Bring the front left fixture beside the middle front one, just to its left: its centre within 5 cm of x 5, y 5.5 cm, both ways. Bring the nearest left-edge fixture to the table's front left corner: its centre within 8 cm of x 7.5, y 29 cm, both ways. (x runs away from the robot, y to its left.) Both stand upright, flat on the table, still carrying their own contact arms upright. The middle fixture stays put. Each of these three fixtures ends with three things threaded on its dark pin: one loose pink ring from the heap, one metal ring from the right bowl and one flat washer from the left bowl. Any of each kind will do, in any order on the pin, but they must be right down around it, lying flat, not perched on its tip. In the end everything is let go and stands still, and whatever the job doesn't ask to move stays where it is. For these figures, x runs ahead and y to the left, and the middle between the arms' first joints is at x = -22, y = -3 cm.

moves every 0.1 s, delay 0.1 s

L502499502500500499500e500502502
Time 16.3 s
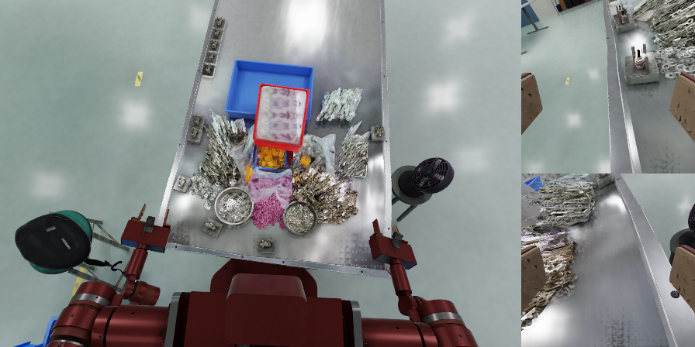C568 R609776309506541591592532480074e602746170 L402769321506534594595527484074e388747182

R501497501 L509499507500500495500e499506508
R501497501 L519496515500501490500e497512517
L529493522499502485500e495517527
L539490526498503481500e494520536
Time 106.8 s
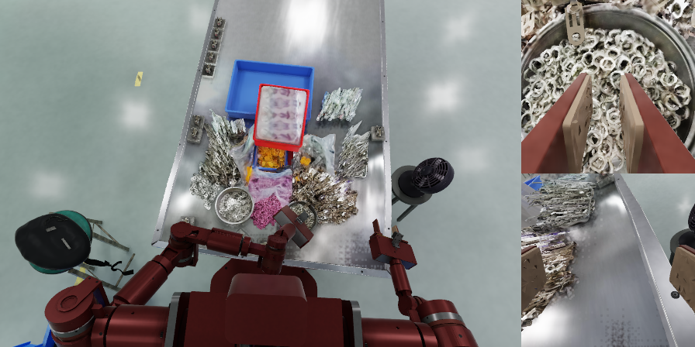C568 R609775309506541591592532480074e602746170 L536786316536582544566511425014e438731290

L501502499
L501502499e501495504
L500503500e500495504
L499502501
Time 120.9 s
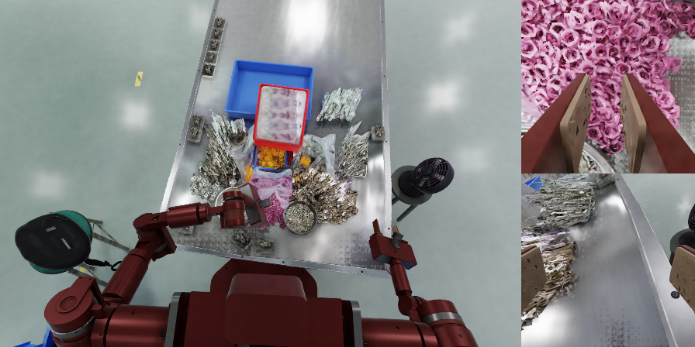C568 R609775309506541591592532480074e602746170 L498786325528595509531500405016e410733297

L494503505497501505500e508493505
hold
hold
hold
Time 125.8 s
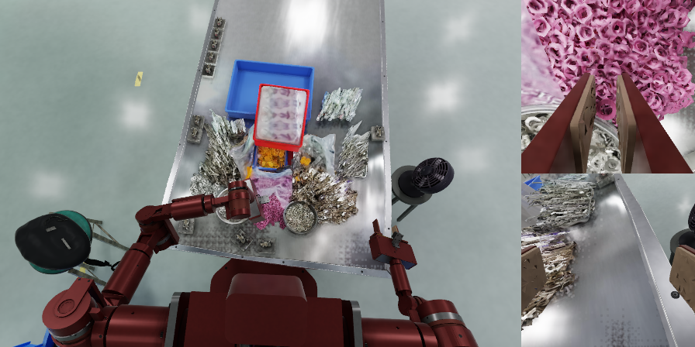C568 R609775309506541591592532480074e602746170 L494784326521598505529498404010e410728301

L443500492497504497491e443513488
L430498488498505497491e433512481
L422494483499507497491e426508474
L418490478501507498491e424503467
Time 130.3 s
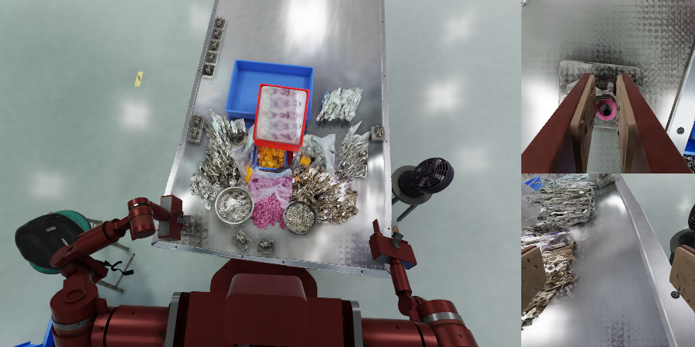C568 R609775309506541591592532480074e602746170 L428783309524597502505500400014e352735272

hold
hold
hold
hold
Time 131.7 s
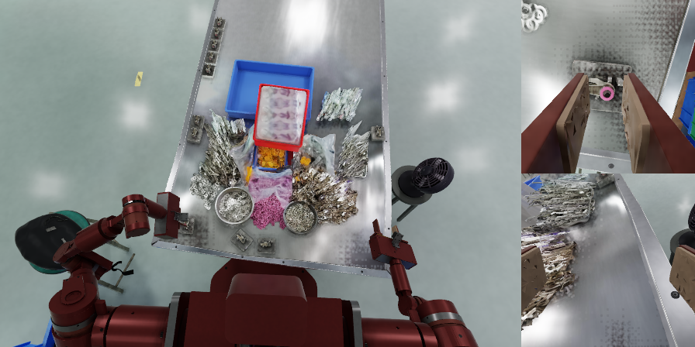C568 R609775309506541591592532480074e602746170 L428773309524597502505501400017e354734275

L500489500
L500495500
Le503503500
Le503504499
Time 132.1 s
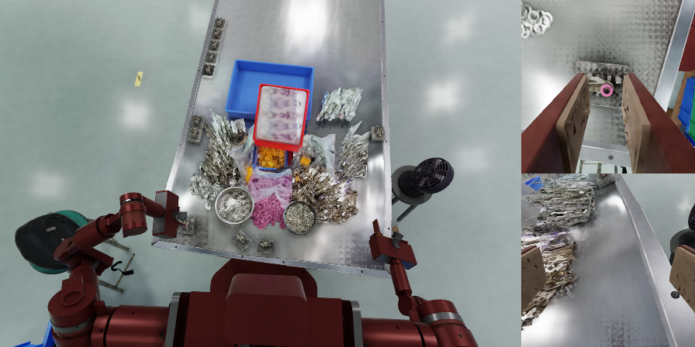C568 R609775309506541591592532480074e602746170 L428770309524597502505501400017e355733277

hold
hold
hold
L505501503499500499500e504501503
L521507510498498498500e515505510
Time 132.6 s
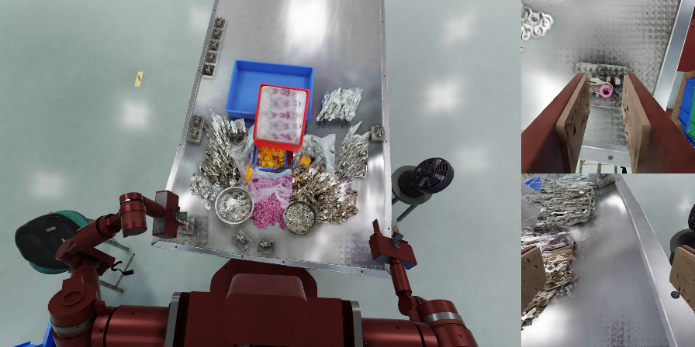C568 R609775309506541591592532480074e602746170 L428770309525597501505500400017e357734278

L541513519498494496500e529509518
L560518525497492495500e543510524
L574521527497492496500e556510528
L585522526499492497500e566507529
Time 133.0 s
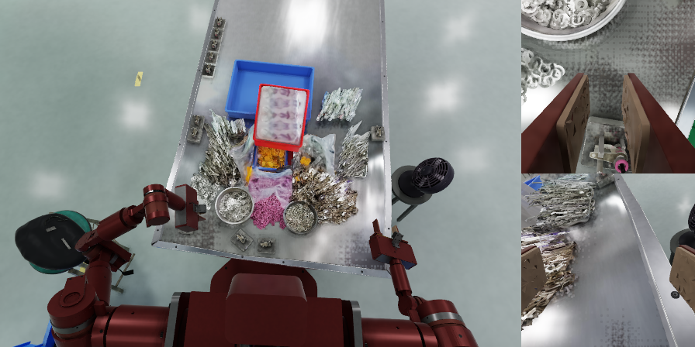C568 R609775309506541591592532480074e602746170 L448776316530596499514495401017e371737285

L591522523500493498500e571503526
L592519518502494499500e574498521
L587513514504494500500e572494515
L579508510505495500500e566491509
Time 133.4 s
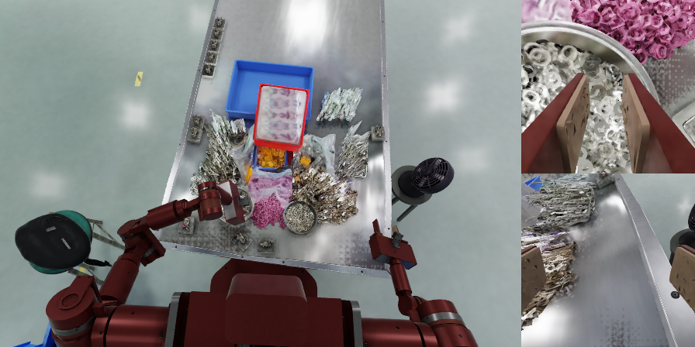C568 R609775309506541591592532480074e602746170 L485785324531595504525495403017e399738293

L567504506506497500500e556490504
L550501503506498500500e542491501
L529500502504499500500e525494500
L511500501e510497500
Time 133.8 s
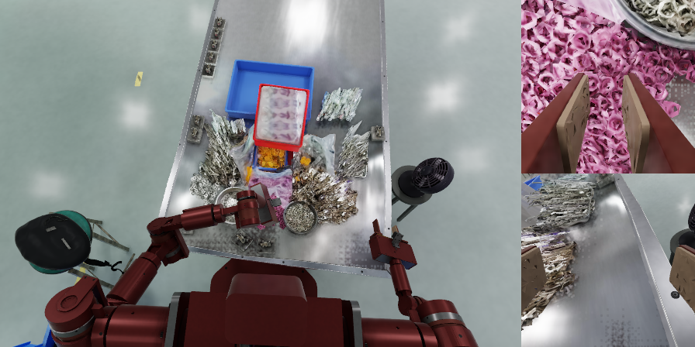C568 R609775309506541591592532480074e602746170 L510787325531594512530503405017e420734294

L503500500
L500500500
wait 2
L500501500
L500502500
L500503501
L500503501
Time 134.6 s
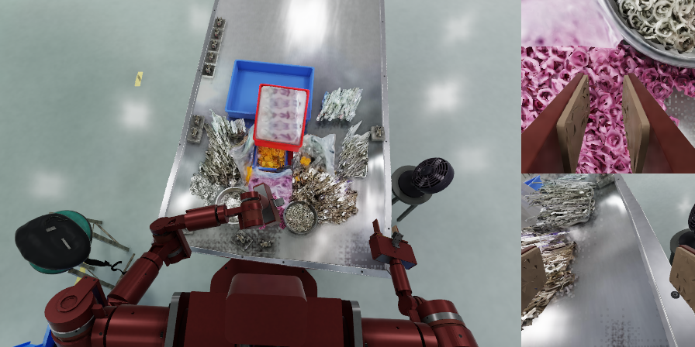C568 R609775309506541591592532480074e602746170 L511787326531594513530503405017e422734294

L500503500e496493506
L500503500e495492507
L499502501
L500502500
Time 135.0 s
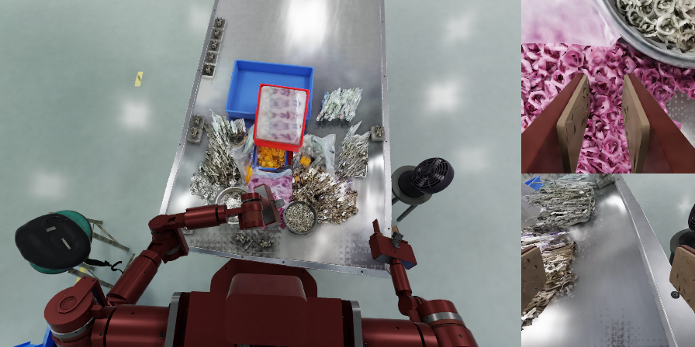C568 R609775309506541591592532480074e602746170 L512789326531594513530504405017e421732296

L500502500
hold
Le498496503
Le498496504
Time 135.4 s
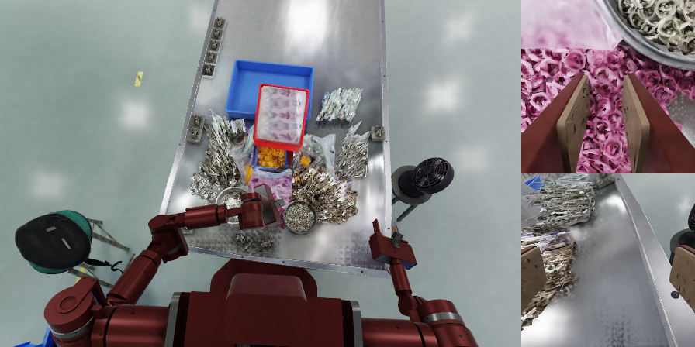C568 R609775309506541591592532480074e602746170 L512789326531594513530504405017e421732296

hold
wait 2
L499501500
L499503500
L499503499
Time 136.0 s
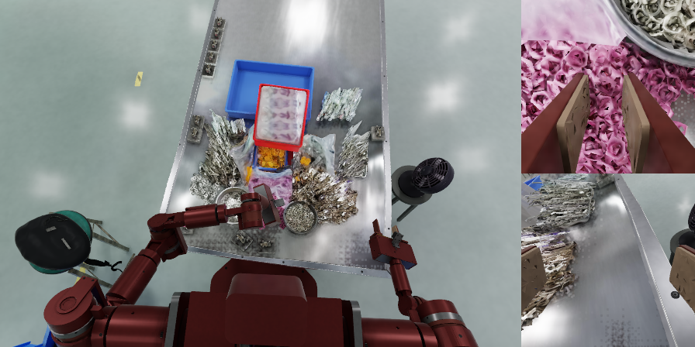C568 R609775309506541591592532480074e602746170 L512789326531594514530504405017e421731297

L499503500
L499504500e498495504
L500504500e498494505
L500503500
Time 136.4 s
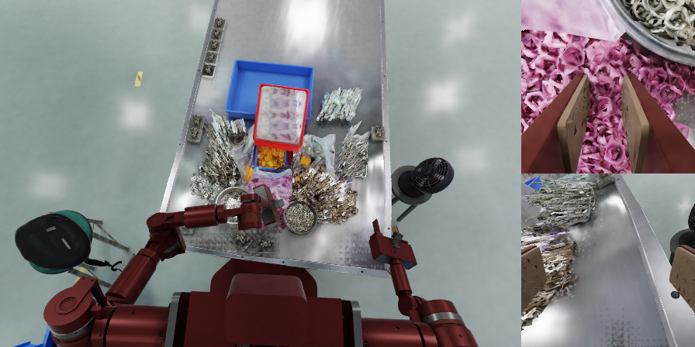C568 R609775309506541591592532480074e602746170 L511790326531594514530504405017e420731297

hold
hold
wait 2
L500501500500500500489
L500501500500500500489
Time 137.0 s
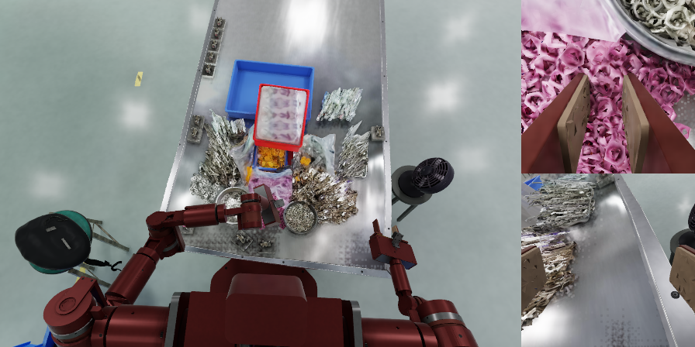C568 R609775309506541591592532480074e602746170 L512790326531594513530504405013e420730298

L498502499
hold
hold
L500498500
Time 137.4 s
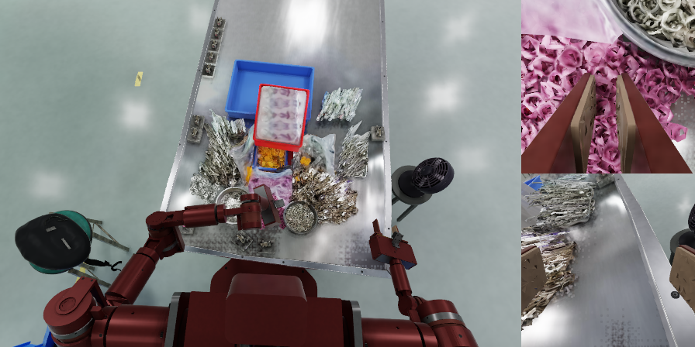C568 R609775309506541591592532480074e602746170 L512790326532594514530504405010e420730298

L500496500
L499492500
L500488500
L500487501
L500492501e498492506
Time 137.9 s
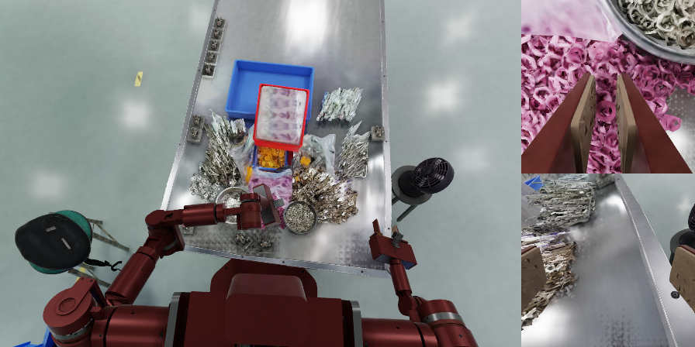C568 R609775309506541591592532480074e602746170 L511787326531594514530504405010e420729299

L500498500e498494505
hold
hold
hold
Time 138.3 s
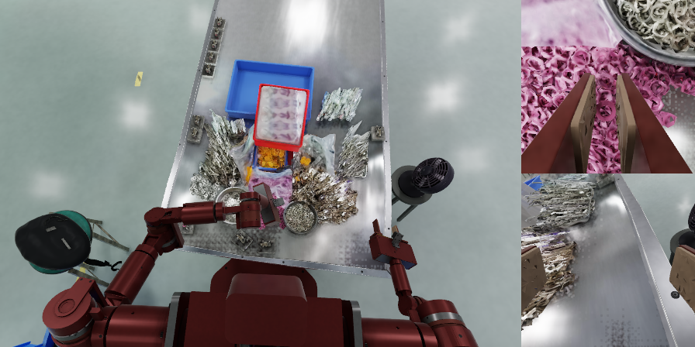C568 R609775309506541591592532480074e602746170 L511786326531594514530504405010e419727300

hold
L500499494e500501499
L500496480498501500491e499505497
L500493463e499510493
L498489451498501500491e498514490
L494485447e497515488
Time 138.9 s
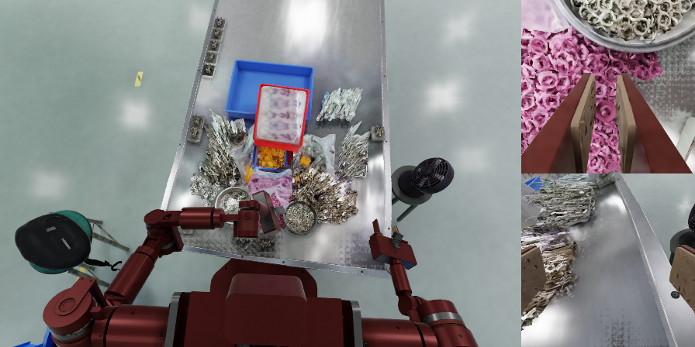C568 R609775309506541591592532480074e602746170 L511783314531594511529502404010e419730298

L491482449e497515488
L490482456500500498491e497514488
L491485467e497512490
L493491481500499499491e498507494
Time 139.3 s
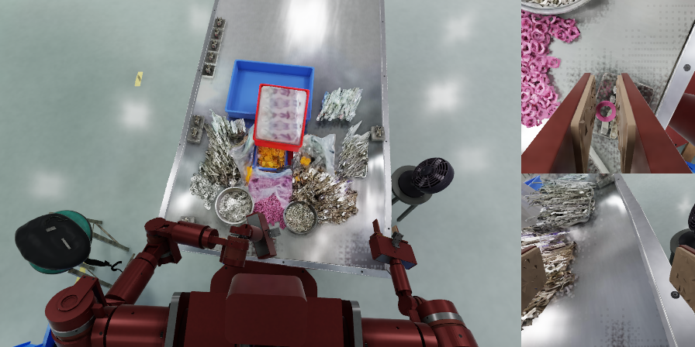C568 R609775309506541591592532480074e602746170 L506776295532594510529501404010e417735294

L497496493e499503498
hold
hold
hold
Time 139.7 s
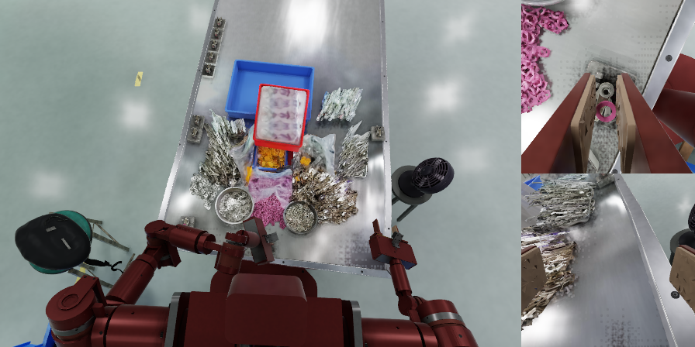C568 R609775309506541591592532480074e602746170 L505774291533594511530500404010e417737293

hold
L502505501e500501499
L507514502e501503497
L507515503e501504496
L503508502e500502498
hold
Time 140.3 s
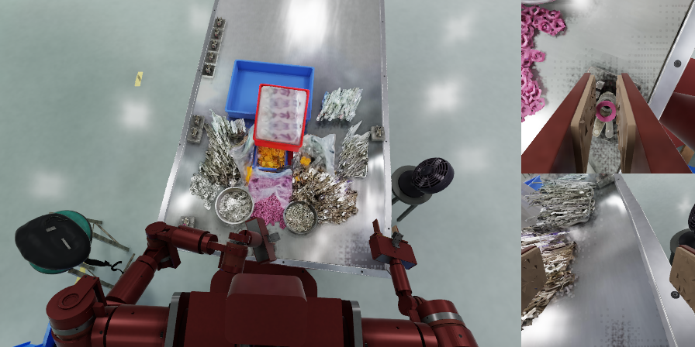C568 R609775309506541591592532480074e602746170 L507779292533594511530500405010e417738292

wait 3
L500501499
L500502499
L500503499
L500503499
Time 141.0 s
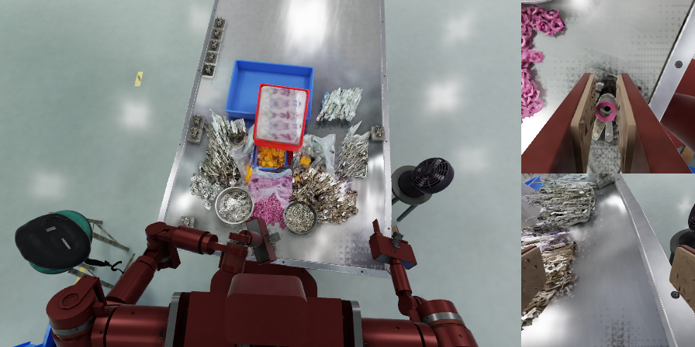C568 R609775309506541591592532480074e602746170 L507779292533594511530500405010e417738291

L500502499
hold
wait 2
L500502500
L500503500
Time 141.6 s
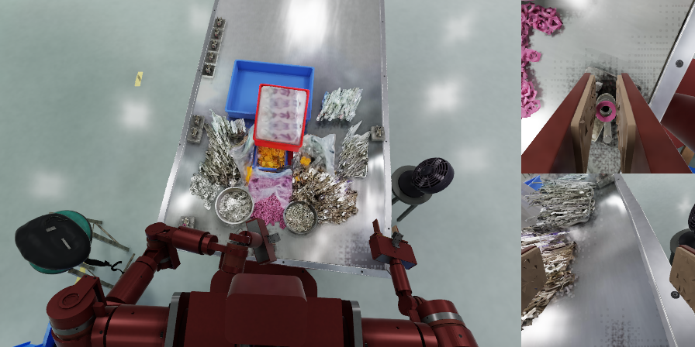C568 R609775309506541591592532480074e602746170 L507780292533594511530500405010e417739291

L500504500
L500504500
L500503500
L500503500
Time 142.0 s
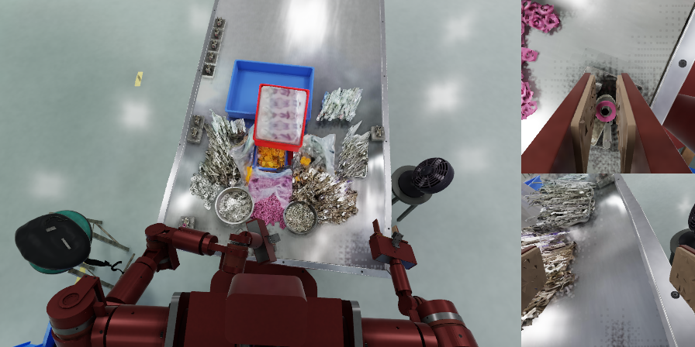C568 R609775309506541591592532480074e602746170 L507781292533594511530500405010e417739291

L500502500
hold
Le498496504
Le498496504
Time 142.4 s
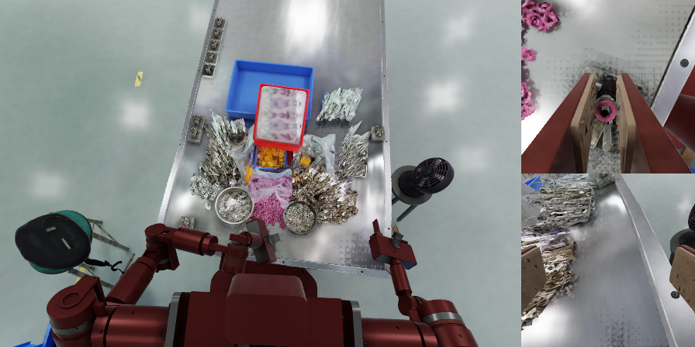C568 R609775309506541591592532480074e602746170 L507782292533594511530500405010e416739291

hold
hold
hold
L500500500500500500514
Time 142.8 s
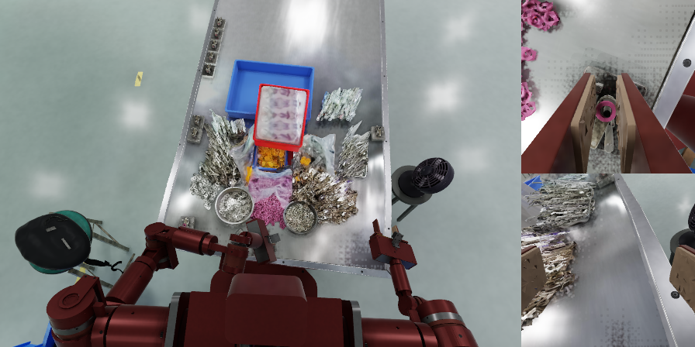C568 R609775309506541591592532480074e602746170 L507782292533594511530501405010e416739291

L500500500500500500507
hold
hold
hold
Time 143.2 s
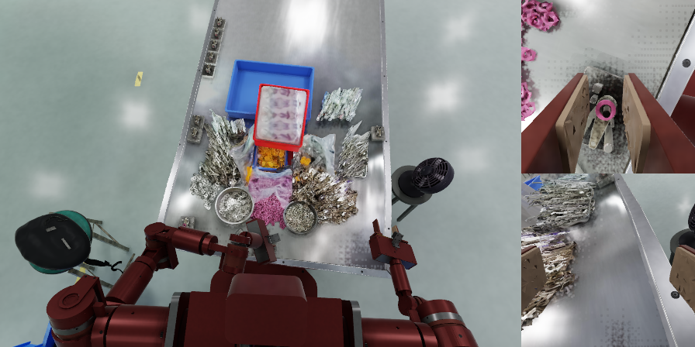C568 R609775309506541591592532480074e602746170 L507782292533594511530500405018e416738291

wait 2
L500494500
L500488500
L500486500
L500486500
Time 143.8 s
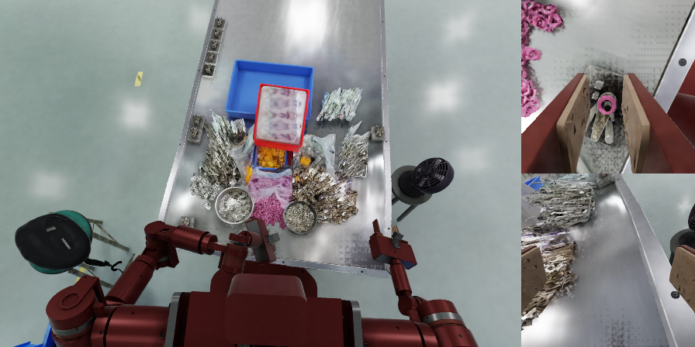C568 R609775309506541591592532480074e602746170 L506780292533594511530500405017e417737292

L500486500
L500492500
L501498500
Le499496503
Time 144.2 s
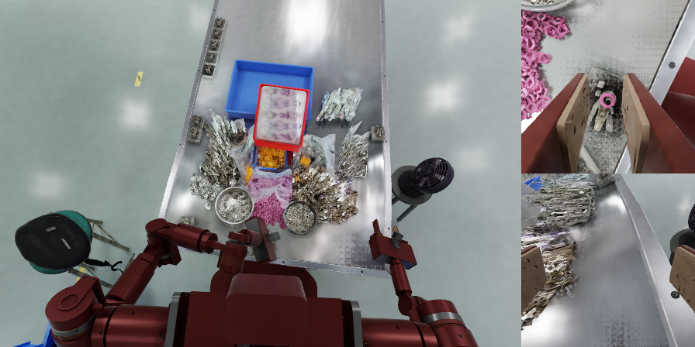C568 R609775309506541591592532480074e602746170 L507775292533594511530500405017e418736294

Le498497503
hold
hold
hold
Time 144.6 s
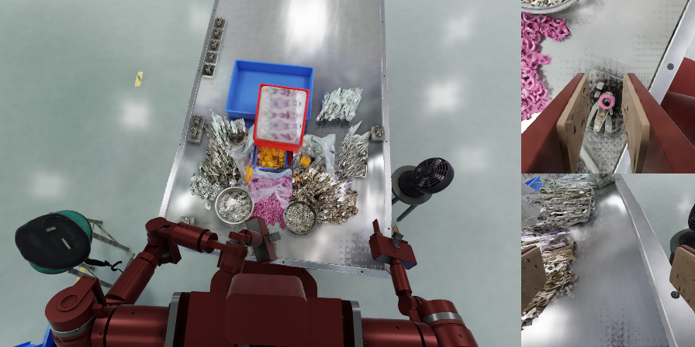C568 R609775309506541591592532480074e602746170 L507775292533594511530500405017e418735294

L499503508499498500500e499500501
L496513526499492502500e498501500
L491523545499485504500e498502499
L486528553499482504500e497503498
L483527548499484504500e497503498
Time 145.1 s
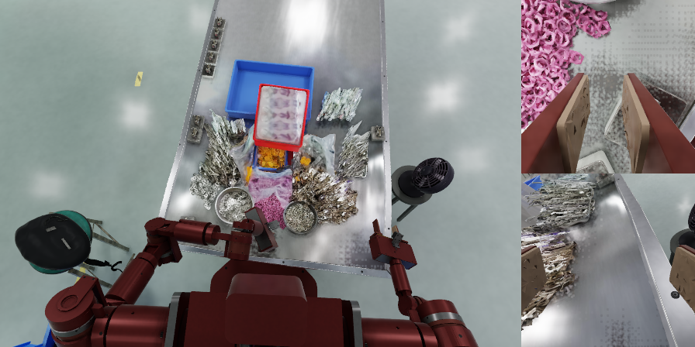C568 R609775309506541591592532480074e602746170 L505782305527595514544501410017e417735294

L486519532500490503500e498501499
L494507513500496501500e499500500
L499501502
hold
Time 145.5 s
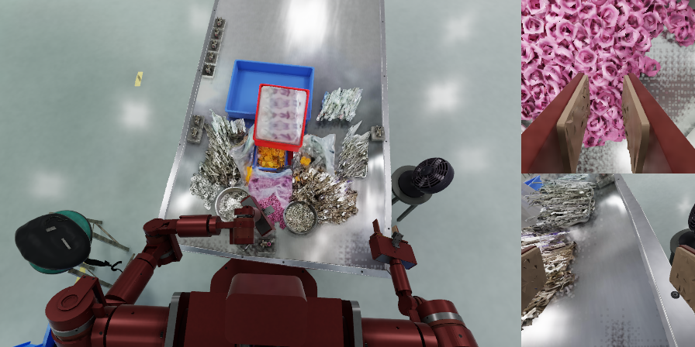C568 R609775309506541591592532480074e602746170 L501788317523596517555502416017e416736294

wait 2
L500501501
L500503501
L500504500
L499503500
L499503501
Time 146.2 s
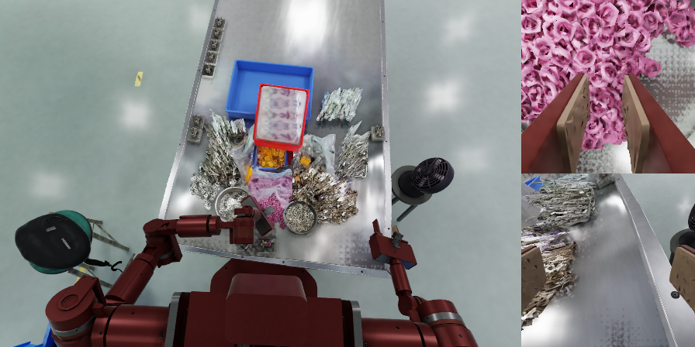C568 R609775309506541591592532480074e602746170 L501789317523596517555501417017e416736294

L500503501
L500502500e499495504
L500502500e498495505
L500502501
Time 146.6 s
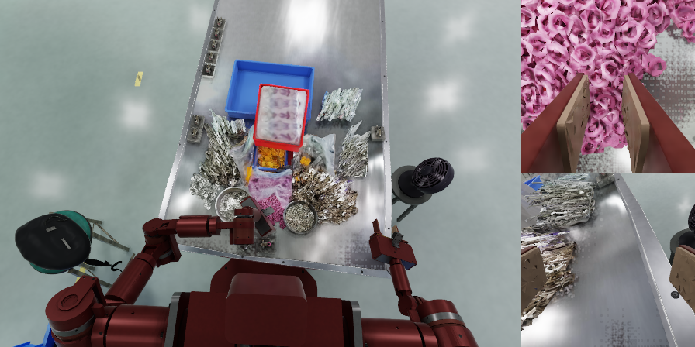C568 R609775309506541591592532480074e602746170 L501790317523596517555502416017e416736294

hold
hold
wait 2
L500502500
L500503500
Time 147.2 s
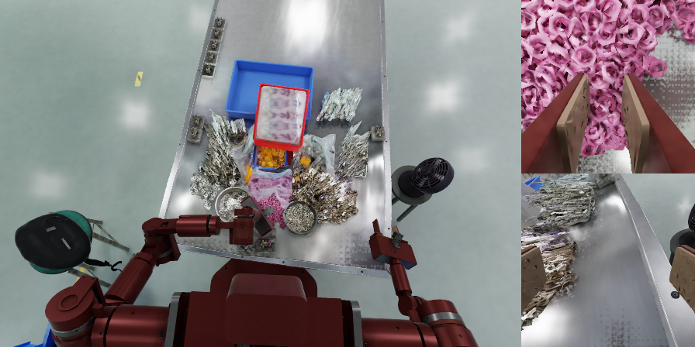C568 R609775309506541591592532480074e602746170 L501790317523596517555502416017e415736294

L500503500
L500503500
L499504500
L500504500
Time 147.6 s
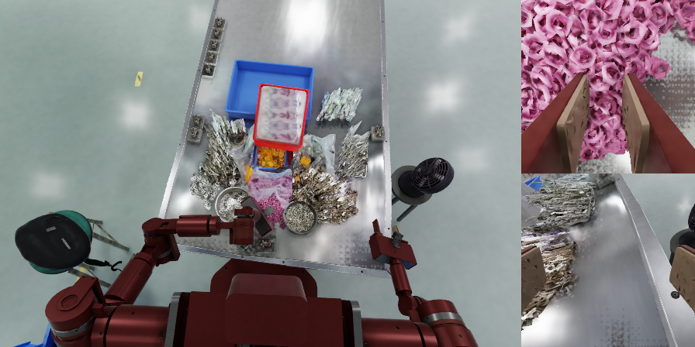C568 R609775309506541591592532480074e602746170 L501791317523596517555501416017e415736294

L500502500
Le499496504
Le499496504
hold
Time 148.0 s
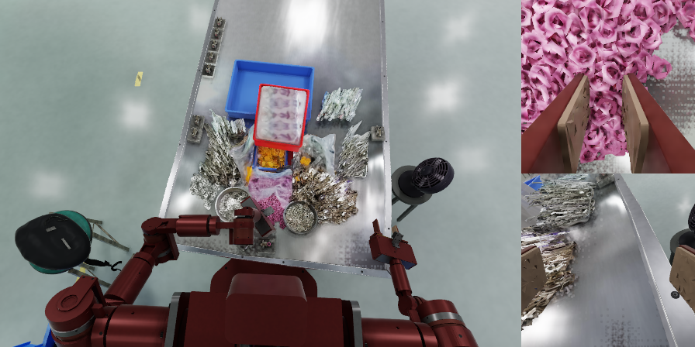C568 R609775309506541591592532480074e602746170 L501792317523596517555502417017e415735295

hold
hold
L500501500500500500490
L500501500500500500490
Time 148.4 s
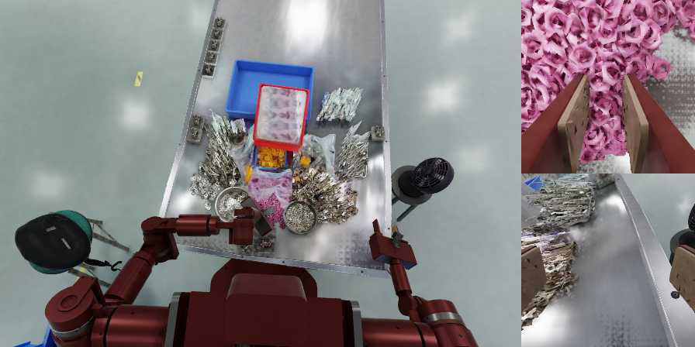C568 R609775309506541591592532480074e602746170 L501792317523596517555502417014e415735295

L499502498
hold
hold
L500499500
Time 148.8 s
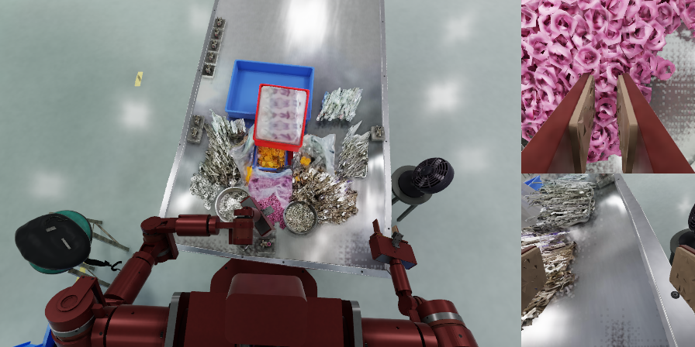C568 R609775309506541591592532480074e602746170 L501791318523596518555502417011e414735295

L500497500
L500491500
L500486500
L500486500
L500493501
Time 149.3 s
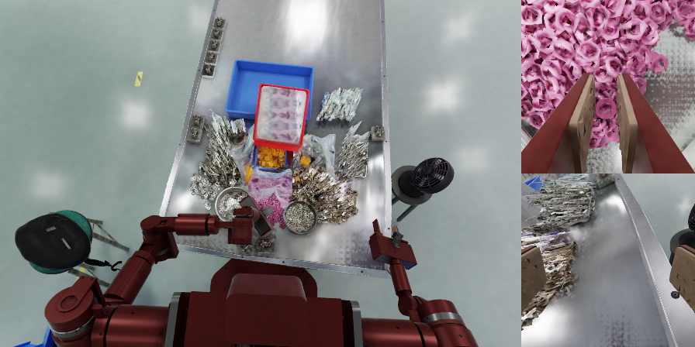C568 R609775309506541591592532480074e602746170 L500789317522596517555502417011e414734296

L501498501
hold
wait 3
L498498497e498500500
L492494488499503500490e492503499
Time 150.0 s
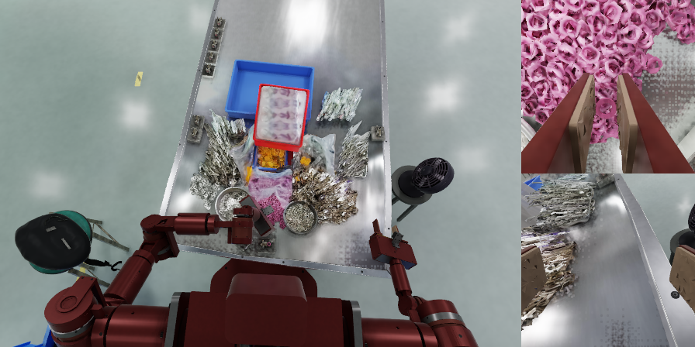C568 R609775309506541591592532480074e602746170 L500787317523596517555502416011e414734296

L485489477499506499490e484506497
L478484470499508499490e478508495
L473482467499509499490e476508494
L471481468500509499490e475508493
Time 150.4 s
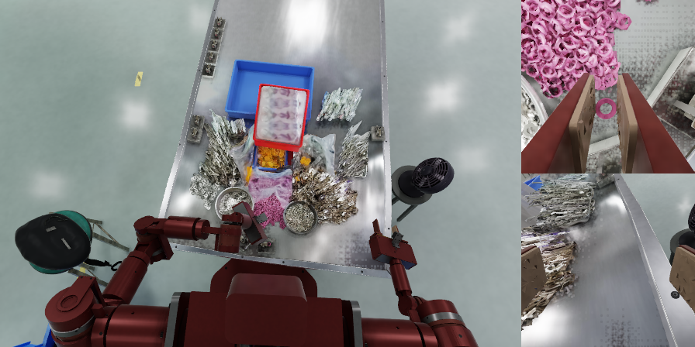C568 R609775309506541591592532480074e602746170 L493781307525596514547500412011e408736295

L471483471500508499490e477507493
L475487477500506500490e481505494
L484492486501504500490e488503496
L494497495e495501498
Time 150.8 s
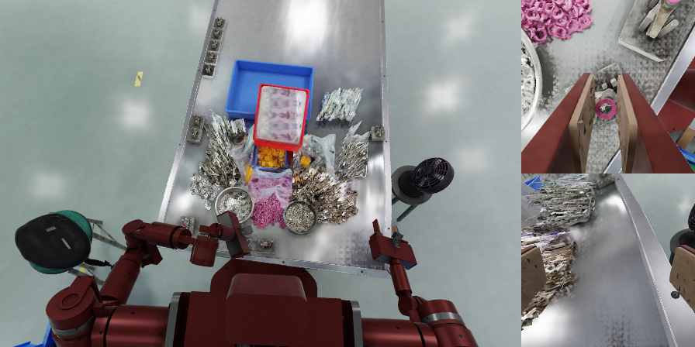C568 R609775309506541591592532480074e602746170 L482775296528595511537500407011e399738293

hold
hold
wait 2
L501504501e500501499
L504513503e499503496
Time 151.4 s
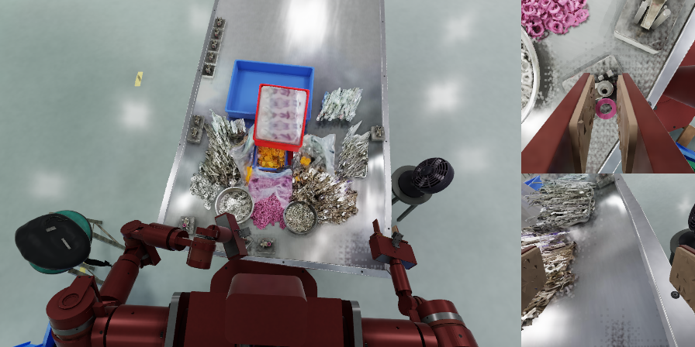C568 R609775309506541591592532480074e602746170 L481775295528595511536500407011e398739293

L505515504e499504496
L502508502e500502498
hold
hold
